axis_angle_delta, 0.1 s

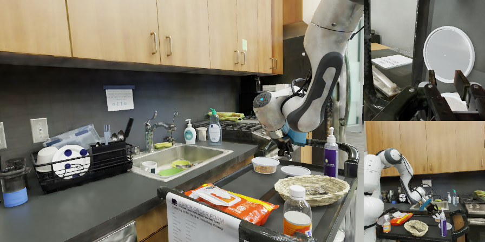R 563 -142 102, 22 -66 -72, -34 64 -69, 30. Camera -110 636 377, 92 -39 -12, -39 -92 -6

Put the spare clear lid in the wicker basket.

position: -0.5 0.7 -5.0; rotation: -0.32 -0.92 -0.24 6.4; gripper: 3.0
